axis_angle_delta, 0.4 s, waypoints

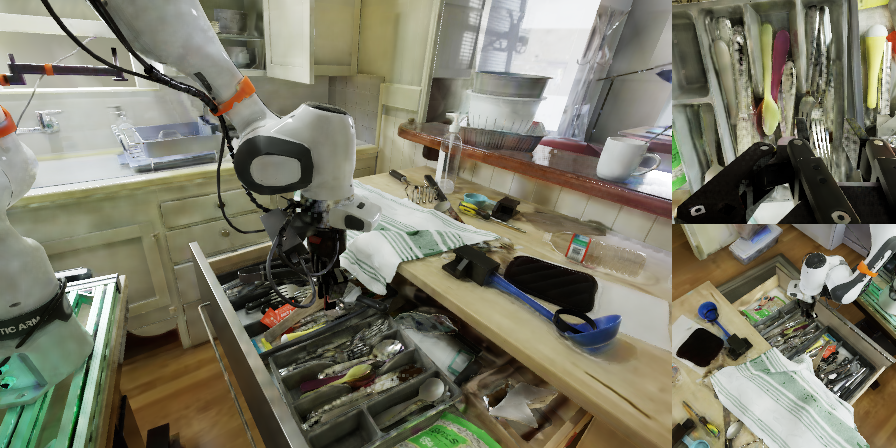R 484 -152 8, 2 -2 -100, 6 100 -1, 32. Camera 273 -598 417, 40 80 -45, 90 -43 4

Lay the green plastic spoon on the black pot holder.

position: 5.0 -5.5 -11.9; rotation: 0.56 -0.80 -0.22 1.2; gripper: 3.2
